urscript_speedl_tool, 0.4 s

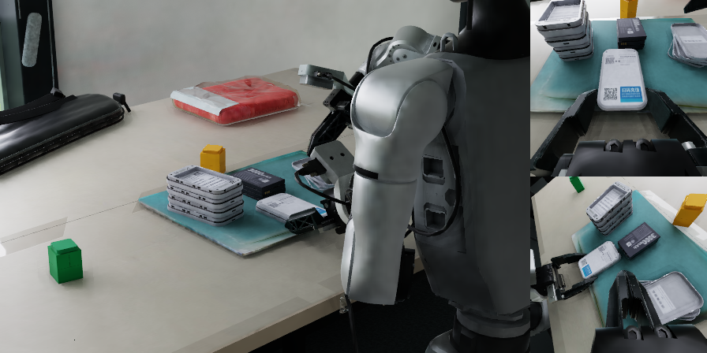R 72 477 1316, -64 68 -36, -23 28 93, 0. L 63 538 1207, -59 50 64, 74 0 67, 67. Camera 550, 0 37 93, 100 0 0

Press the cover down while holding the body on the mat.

speedl(in_tool([0.000, 0.000, 0.000, 0.00, 0.00, 0.00]), a=5) # right
rq_move(255) # right
speedl(in_tool([0.022, 0.001, -0.014, 0.00, 0.00, 0.00]), a=5) # left
rq_move(50) # left
